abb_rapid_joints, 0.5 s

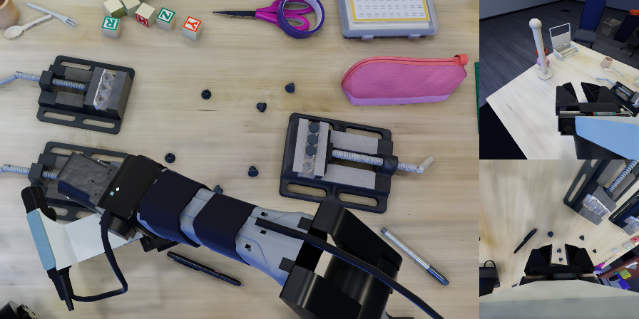R joints 63 111 83 -62 13 -49, 201 60 64, 22 -8 -97, 91 39 17, 37. L joints 44 27 24 -18 5 1, 207 427 207, 72 60 -34, 64 -77 1, 33. Camera 8 -2 859, 33 -7 -94, -1 -100 7
T_ROB_R: MoveAbsJ [62.9,110.7,83.5,-61.7,12.9,-49.2], vmax, fine, tool0;
T_ROB_R: g_MoveTo 36.9;
T_ROB_L: MoveAbsJ [44.4,26.5,23.6,-17.5,4.8,0.9], vmax, fine, tool0;
T_ROB_L: g_MoveTo 32.6;

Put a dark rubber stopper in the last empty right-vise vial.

T_ROB_R: MoveAbsJ [64.4,115.9,86.5,-64.4,12.0,-53.3], vmax, fine, tool0;
T_ROB_R: g_MoveTo 37.3;
T_ROB_L: g_MoveTo 32.3;
